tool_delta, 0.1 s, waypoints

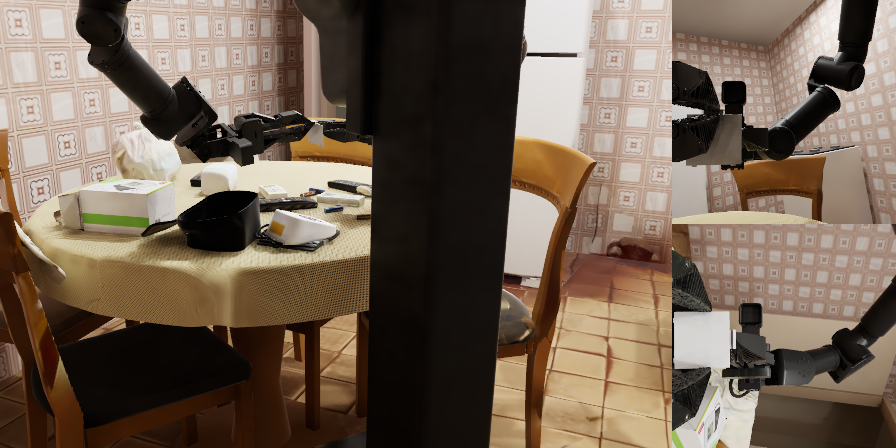R -42 221 1506, -76 -2 -65, -65 -11 76, 53. L -63 199 1489, 90 -12 42, 4 98 18, 3. Camera 435, 0 28 96, 100 0 0

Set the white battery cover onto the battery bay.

R500500500500500500489 L501499500500500499527
